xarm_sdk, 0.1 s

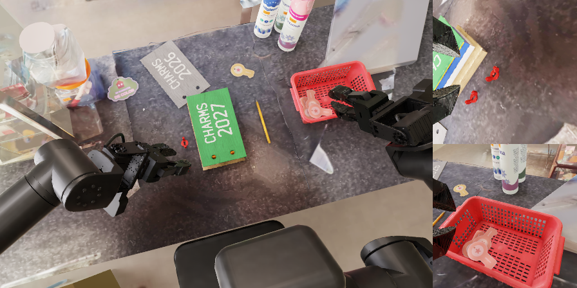R 412 -319 144, 61 20 -77, -73 -25 -64, 23. L 371 99 91, 16 -50 -85, 79 58 -20, 41. Camera 166 54 931, 25 -6 -97, -25 -97 0
right.set_servo_cartesian([411.8, -318.6, 144.1, -140.3, -0.3, -71.1])
right.set_gripper_position(210)
left.set_servo_cartesian([370.8, 98.6, 91.3, -166.7, 29.3, 132.9])
left.set_gripper_position(371)

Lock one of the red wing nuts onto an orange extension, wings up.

right.set_servo_cartesian([411.8, -318.4, 144.2, -140.3, -0.4, -71.2])
right.set_gripper_position(215)
left.set_servo_cartesian([370.9, 95.8, 90.9, -177.3, 20.8, 115.9])
left.set_gripper_position(382)
